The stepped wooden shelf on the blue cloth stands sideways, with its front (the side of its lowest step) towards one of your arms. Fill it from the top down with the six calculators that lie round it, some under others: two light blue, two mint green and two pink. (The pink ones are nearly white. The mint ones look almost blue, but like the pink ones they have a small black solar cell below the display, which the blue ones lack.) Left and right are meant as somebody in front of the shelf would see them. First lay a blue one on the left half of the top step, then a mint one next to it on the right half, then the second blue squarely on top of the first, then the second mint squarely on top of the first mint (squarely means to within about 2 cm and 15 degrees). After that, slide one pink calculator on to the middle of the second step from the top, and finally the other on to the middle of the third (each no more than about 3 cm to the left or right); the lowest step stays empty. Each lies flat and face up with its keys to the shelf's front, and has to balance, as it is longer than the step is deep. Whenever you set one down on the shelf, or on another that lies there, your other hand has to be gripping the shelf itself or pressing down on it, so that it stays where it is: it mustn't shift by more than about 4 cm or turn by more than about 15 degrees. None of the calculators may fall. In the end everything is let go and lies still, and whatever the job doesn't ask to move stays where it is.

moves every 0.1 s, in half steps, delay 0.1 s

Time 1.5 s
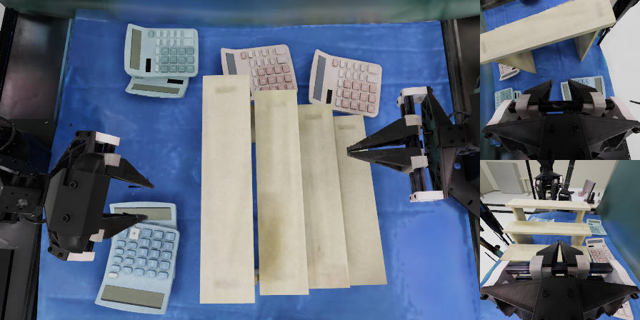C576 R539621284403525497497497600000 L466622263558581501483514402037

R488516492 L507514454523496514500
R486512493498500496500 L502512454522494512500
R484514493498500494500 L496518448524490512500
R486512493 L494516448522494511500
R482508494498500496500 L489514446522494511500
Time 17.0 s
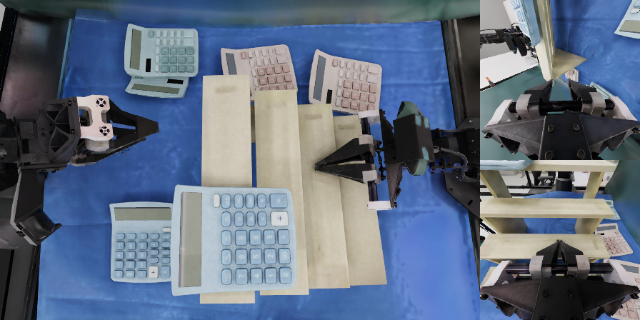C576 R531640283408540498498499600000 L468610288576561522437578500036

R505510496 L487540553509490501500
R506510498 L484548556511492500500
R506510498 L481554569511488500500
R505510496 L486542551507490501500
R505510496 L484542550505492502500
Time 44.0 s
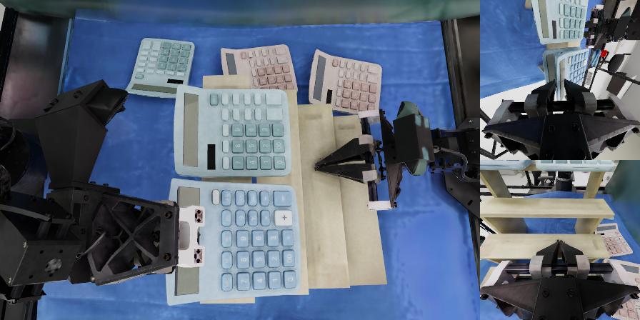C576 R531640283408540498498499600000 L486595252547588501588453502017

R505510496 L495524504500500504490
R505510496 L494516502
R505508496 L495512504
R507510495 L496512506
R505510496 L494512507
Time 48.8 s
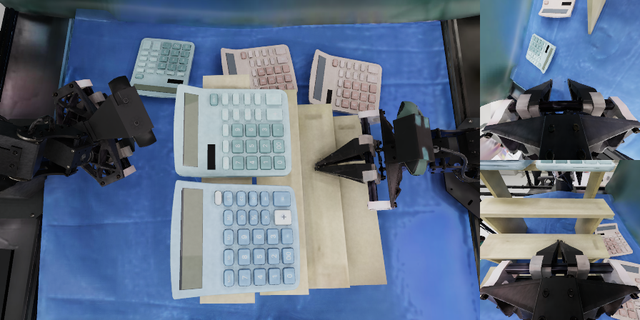C576 R531640283408540498498499600000 L449640302515586549537541417036

R505510496 L501568566524528531500
R507510495 L504564561521526530500
R505508496 L500546543514516523500
R505510496 L500540537510514520500
R505510496 L501538534510514520500
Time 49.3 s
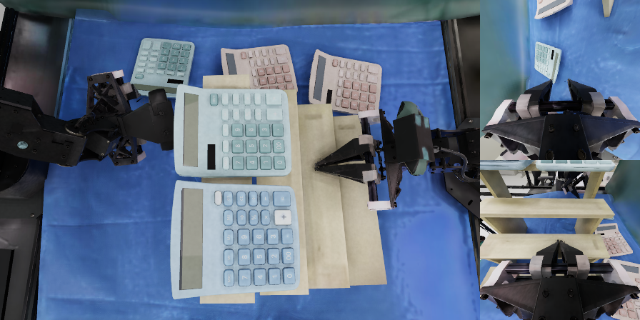C576 R531640283408540498498499600000 L451650314511580558513557419036

R505508496 L500538532510514520500
R506510498 L498534527507512517500
R505510496 L495526519505508513500
R506508498 L493524516505506511500
R505510496 L493524516505504511500
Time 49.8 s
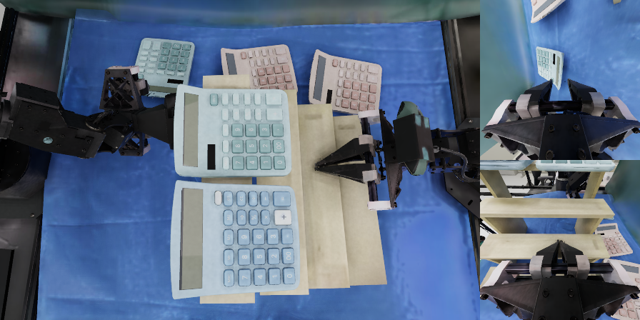C576 R531640283408540498498499600000 L452655319510578562500562422036

R506510498 L493524516503504512500
R505510496 L492522516503504512500
R505508496 L495522515505504511500
R505510496 L495520513505504511500
R505508496 L494516507503502507500
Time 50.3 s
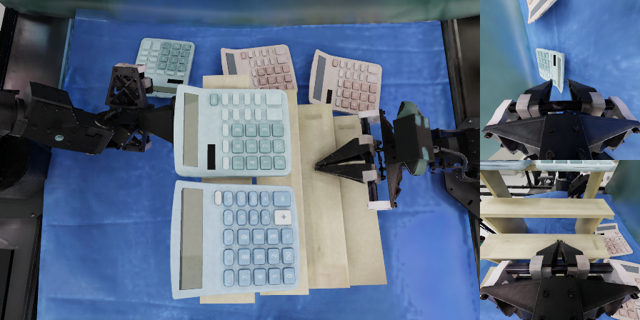C576 R531640283408540498498499600000 L453658322508577563493564423036

R506510498 L495512504
R505510496 L494510502
R505510496 L494510500
R505508496 L494510500
R505508496 L494510500
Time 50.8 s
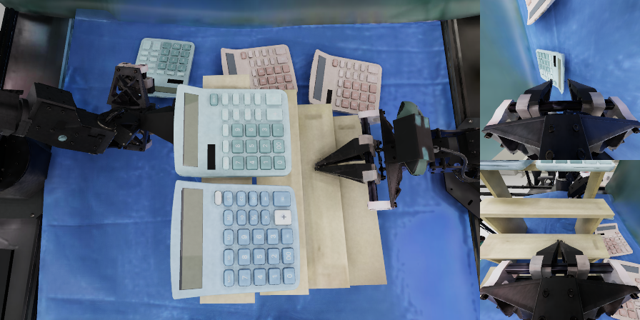C576 R531640283408540498498499600000 L453658323508576564491564424036

R506510498 L494508500
R506508498 L494504502
R505510496 L496504502
R505510496 L496502500
R505508496 L496502500
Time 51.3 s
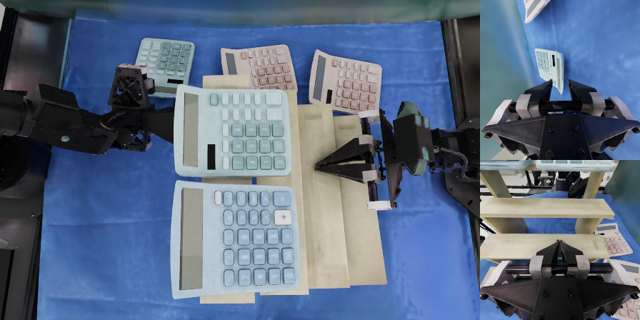C576 R531640283408540498498499600000 L452659323507577564491564424036

R505510496
R505510496
R506508498
R505508496
R505510496 L502512510
R507512497 L501522519
R505510496 L500528522497502499500
R505510496 L501524519
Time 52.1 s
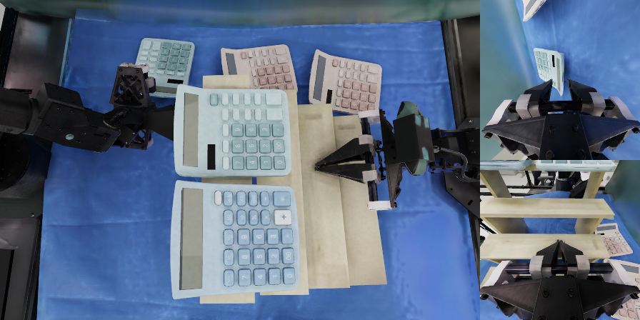C576 R531640283408540498498499600000 L452662325507577564492564424036

R505508496 L502520514
R505508496 L503516512
R505508496 L502516510
R505510496 L500514511
R505510496 L500514511
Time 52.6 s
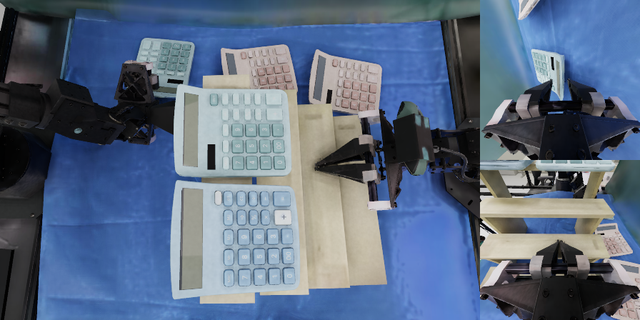C576 R531640283408540498498499600000 L453666328508577563491564423036

R505510496 L499512509
R505510496 L500508506
R505508496 L500504500
R505510496
R505510496
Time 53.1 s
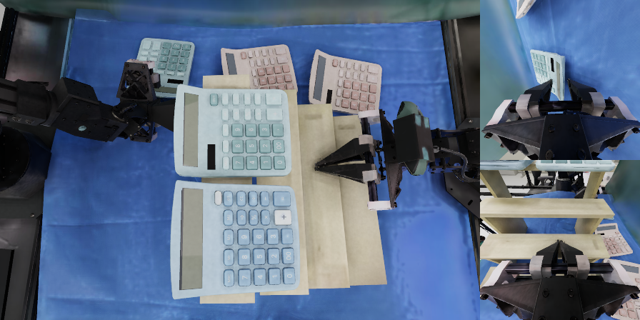C576 R531640283408540498498499600000 L453667330508577563491564423036

R505508496
R505510496
R505508496
R505508496
R505508496 L499502498500500500464
R505510496 L500502500500500500464
R505508496 L502500499500500500479
R506510498 L500500500500500500484
R506510498 L503498501500500500484
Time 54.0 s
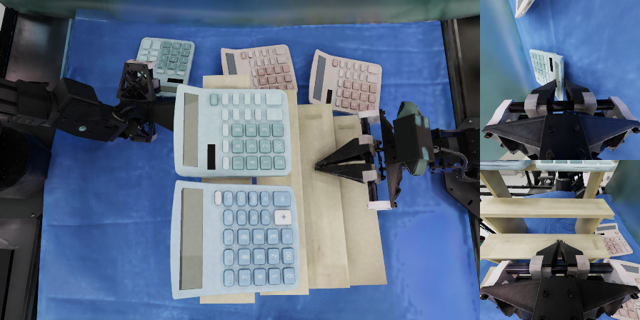C576 R531640283408540498498499600000 L452667330508577563491564423016

R505510496 L500500500500500500484
R506510498 L500474500500502500490
R505508496 L500448500
R505510496 L501408491503516497490
R505508496 L502382484504528494490
R505510496 L501372476506536493490
R505510496 L497374471507540495490
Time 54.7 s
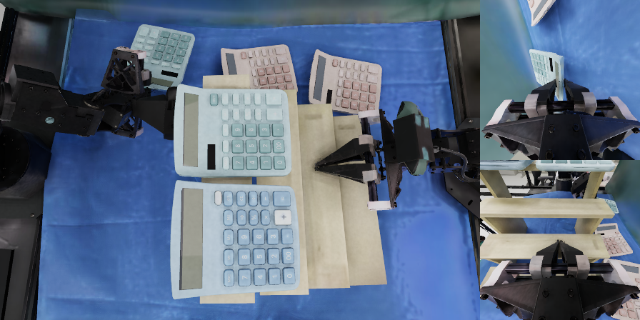C576 R531640283408540498498499600000 L452652328514577563480564426016

R507510497 L503370471508540492490
R505508496 L506368472508538492490
R505510496 L518360469505536491490
R505510496 L524354469502536490490
R505508496 L530352464500536489490
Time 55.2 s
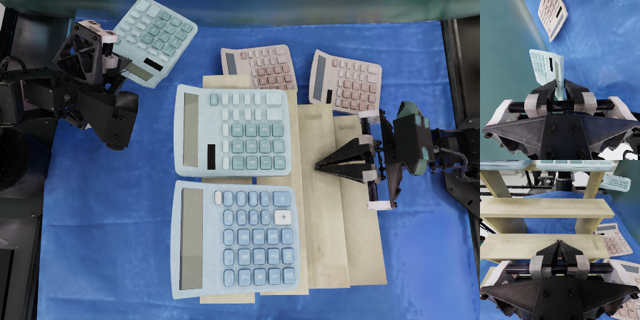C576 R531640283408540498498499600000 L451626321533574559458567439016

R505510496 L532352461499538487490
R505508496 L539362454498542490490
R506510498 L545368447496544491490
R505508496 L557390444494544496490
R505510496 L564410441493544499490
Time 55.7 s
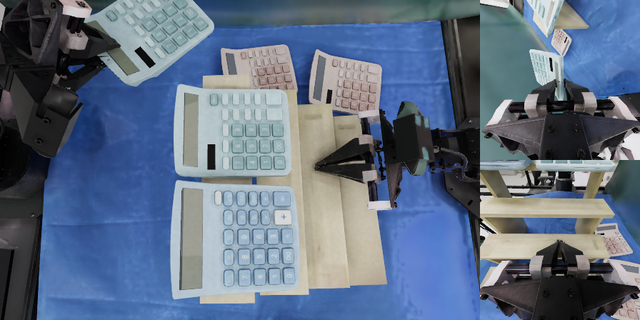C576 R531640283408540498498499600000 L458600312550574544441567454016

R505510496 L571440441493544503490
R506508498 L573456440493544505490
R505508496 L552468459496528502490
R507510495 L552476457496530502490
R505510496 L556482451495534504490
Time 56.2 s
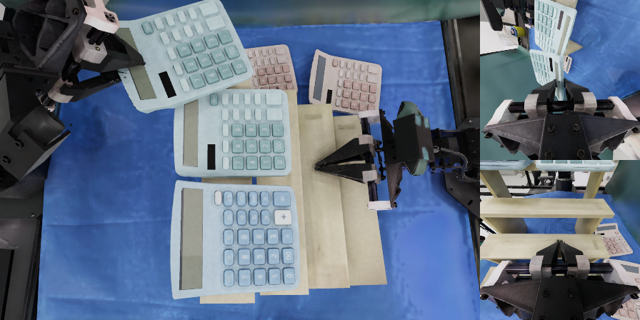C576 R531640283408540498498499600000 L469593301555579525426561472016

R506508498 L546482459496526502490
R505508496 L541486464496524502490
R507512497 L539486464496524502490
R505510496 L539490464496524502490
R505508496 L535488468496520500490
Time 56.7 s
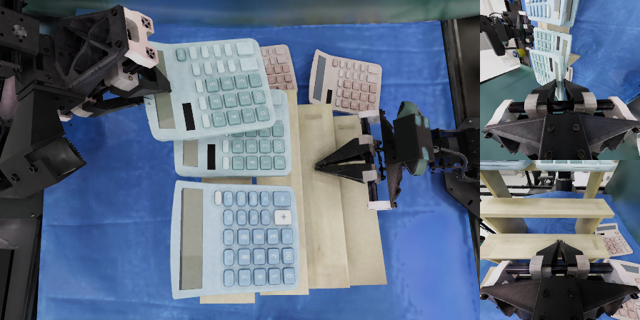C576 R531640283408540498498499600000 L477594293553584512417555486016

R505508496 L526482479497514497490
R507512497 L523484482498510494490
R505510496 L519486483498510494490
R506510498 L520488481498510494490
R505508496 L521488483498510494490
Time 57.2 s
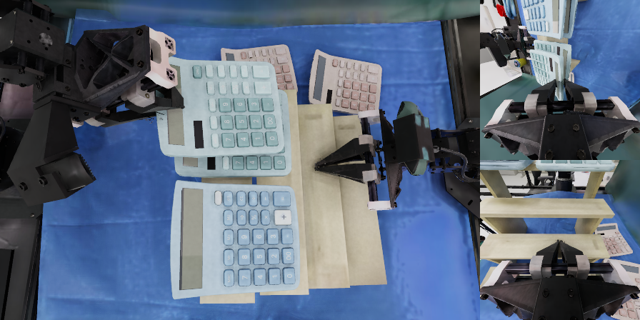C576 R531640283408540498498499600000 L480595289552585506415552493016

R506508498 L521486483498510494490
R505508496 L523486482498510494490
R506510498 L518484486498508494490
R505508496 L515480489497504493490
R505510496 L512478493499502492490
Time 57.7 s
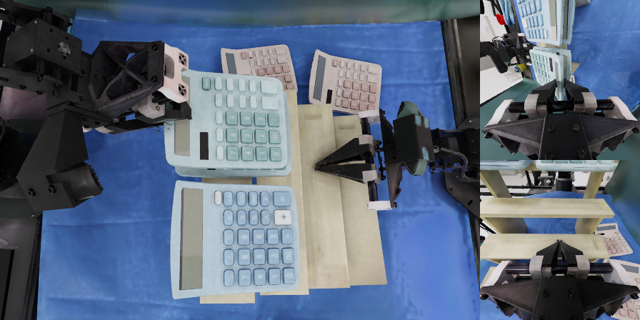C576 R531640283408540498498499600000 L482597287550586503414550497016

R505508496 L513478495499502492490
R506510498 L513478495499502492490
R506508498 L511476495499502492490
R505508496 L507484497
R505510496 L505490496
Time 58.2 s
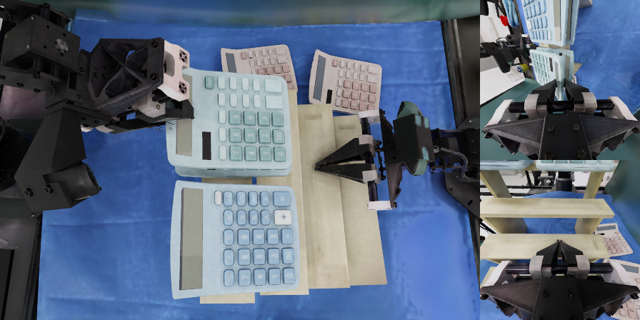C576 R531640283408540498498499600000 L483595287552585502415552497016

R505510496 L504494498
R506508498
R507510495
R505508496
R505508496
R505510496 L497512499
R505512496 L500518500
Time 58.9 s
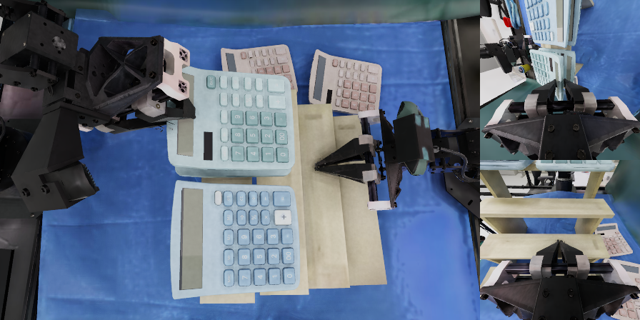C576 R531640283408540498498499600000 L484594286554584501416554498016

R505510496 L496524502
R505512496 L494528500
R505514496 L492528501
R505512496 L492528501502502504490
R507514497 L489528500
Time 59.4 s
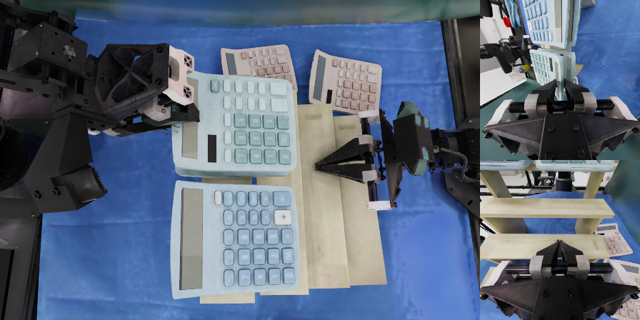C576 R531640283408540498498499600000 L484598286554584501416554498016

R506514498 L491522499
R507512495 L492516501
R507514497 L492510501
R507514497 L492510501
R507514497 L492510501
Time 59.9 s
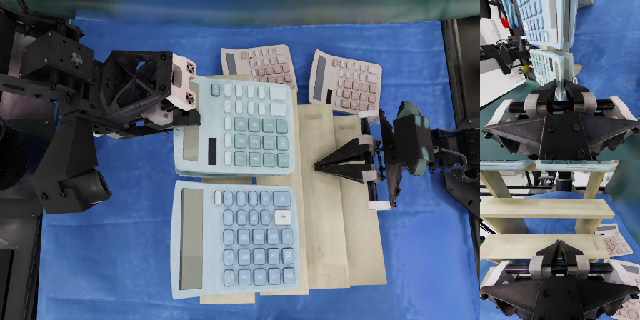C576 R531640283408539498498499600000 L484600286554584501416554499016

R507512497 L490510502
R507514497 L492504501
R507514497 L494500500
R507514497 L496496502
R507514497
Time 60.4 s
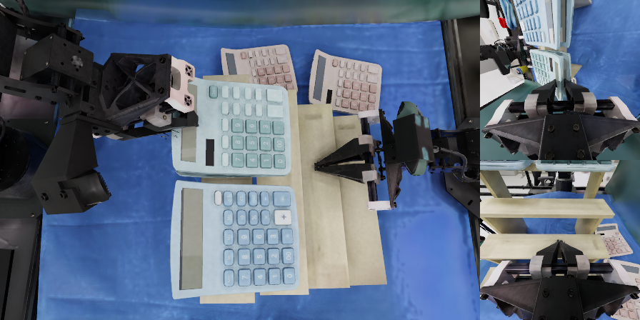C576 R531640283408539498498499600000 L484601286553585501415553499016

R507514497
R507514497
R507514497 L498500501500500500514
R507512497 L499498498500500500509
R507514497 L497500499498500501507
R507514497
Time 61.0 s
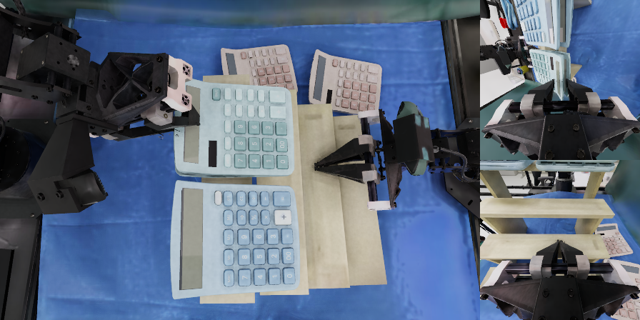C576 R531640283408539498498499600000 L483600286553585501415553499026

R507512497
R507514497
R507514497 L494486500
R507514497 L486474502
R507514497 L477454507
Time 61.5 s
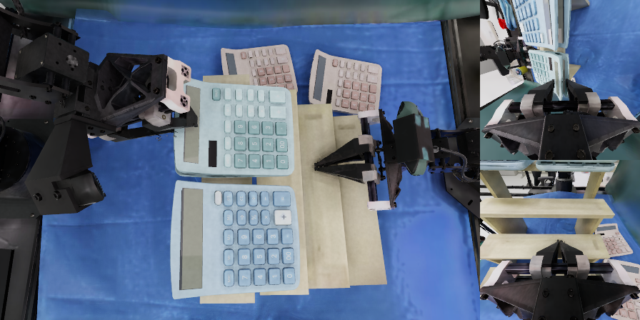C576 R531640283408539498498499600000 L482600286552585501415552499026

R507514497 L475440513
R507514497 L482452535498496496511
R507512497 L492468555498494494511
R507492497497502497500 L500488569497492493506
R508470499495502498500 L504498572497490493500
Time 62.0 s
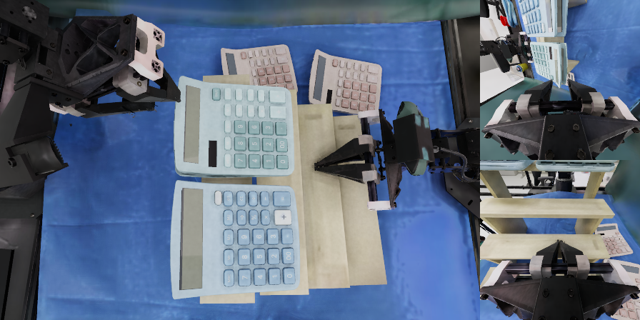C576 R531640283408540498498499600000 L478593292553585501415553498035

R509462505483508505500 L507510569495492493500
R505458511471514514500 L505526565494494496500
R505464517466518518500 L506540562493494499500
R507474521466520518500 L511552558492496501500
R508474520467518520538 L512560549492496501500
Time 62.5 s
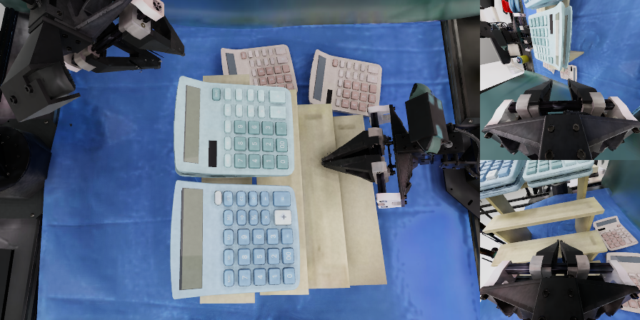C576 R533636284407537499506518598000 L478596307557582501418557493036

R511476521465518519538 L513564547491496499500
R513474525465516519527 L512566540491498499500
R511472528465518521508 L512570539492498501500
R514472529467516520500 L511572537493496503500
R515472531467516520500 L510572535493496503500
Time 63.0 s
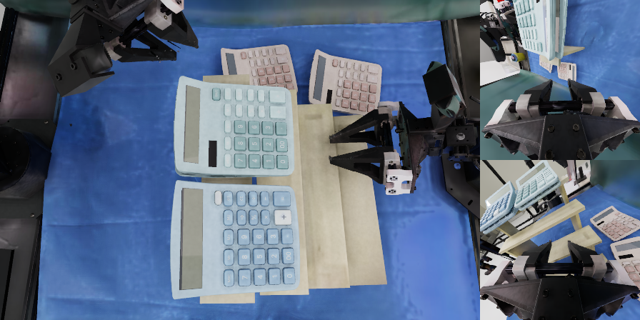C576 R536632289403526503515546587038 L480608316558582498418557491036

R514470535467518520500 L506572536494498502500
R514472535467518520500 L504572537494498500500
R516474534466516518500 L504574535494496502500
R518474534466516518500 L504572535494496502500
R516474534467516520500 L505574533
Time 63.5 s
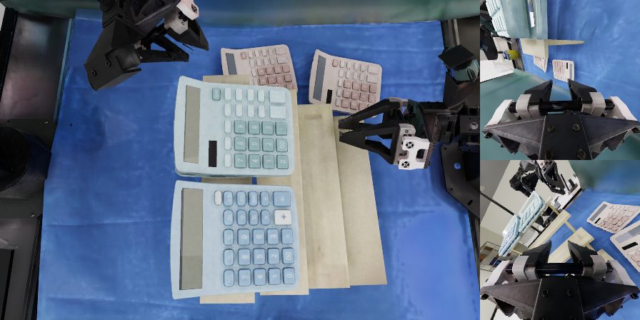C576 R539628296402515511519571568038 L481622324557582497418557490036

R517476532467514520500 L505574533
R518474534467514520500 L504574531496496502500
R519476535467516520500 L505576528494496502500
R519478535467516520500 L506574526496496500500
R519478535467516520500 L505576524496496502500
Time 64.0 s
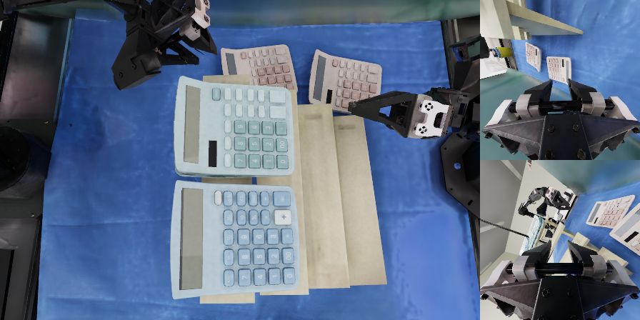C576 R543624303402506520514590542038 L483636330558582496418557490036

R520478537469516519500 L505578524494496502500
R517480536471514519500 L507574521494496502500
R513484527479510513500 L503554514494496502500
R511486521483508511500 L502544510496494502500
R509488518485508511500 L502542510497496503500
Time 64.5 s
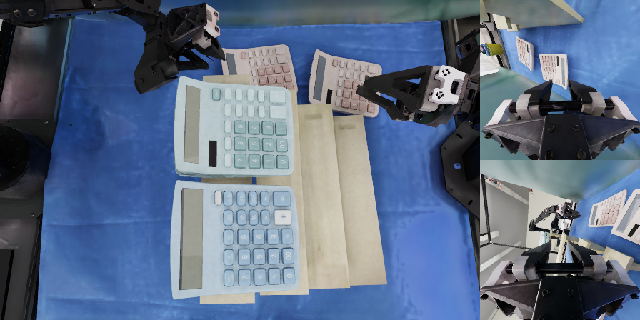C576 R547621310404501529506598518038 L485649335558582497419557488036

R510490520487508510500 L503542507
R509490516488506507500 L501536508
R507492512492504506500 L502524506
R504490509495504504500 L502520504
R504492509495504504500 L502518506498496501500
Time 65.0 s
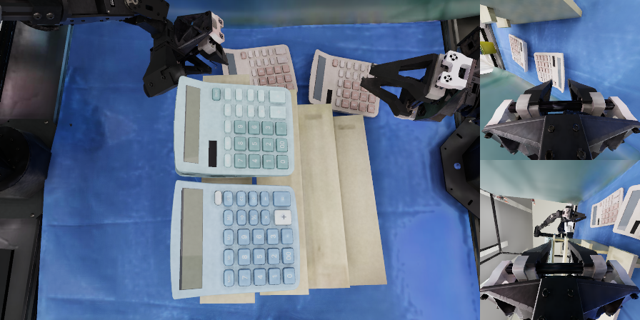C576 R548620313406499533502600507038 L486656336557582497418556488036

R504492509494504507500 L501520508
R504490509494504507500 L503520507
R505488511494504507500 L504520505
R504492509495504504500 L502514506
R502494506 L503506503
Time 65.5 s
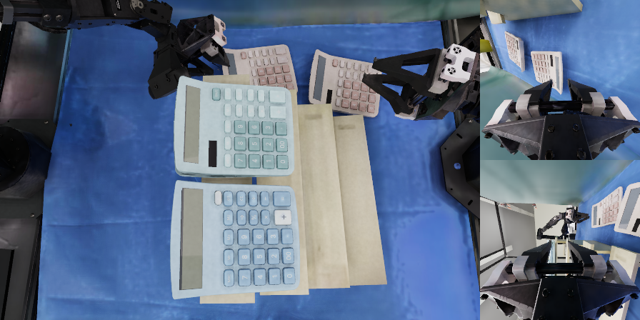C576 R549619315407499536499600501038 L487659337556583497418556487036

R501494502 L502502504
R500494500
R500494500
R499494498
R500494500
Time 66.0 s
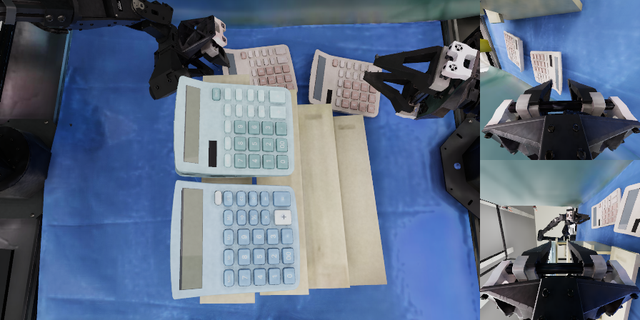C576 R549619316407498537498600500038 L487660337556583497418555486036

R498496501
hold
hold
hold
hold
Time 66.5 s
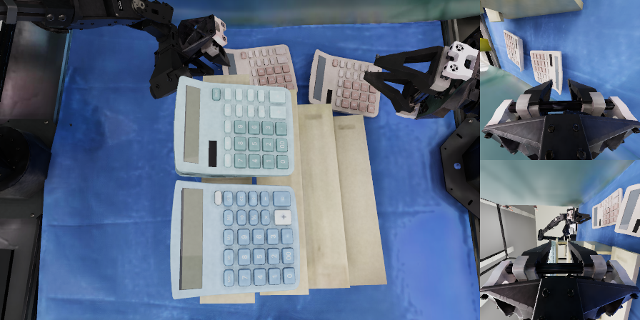C576 R549619316407498537498600501038 L487660338556583497418555486036

L511510500
L520520501
L523522497
L521520493
L519516494
L517514493
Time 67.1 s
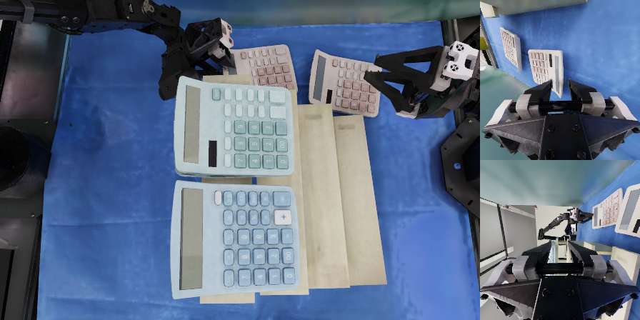C576 R549619316407498537498600501038 L490664339556583498418555485036

L515514494
L513514495
L514514492
L512508493
L508504492
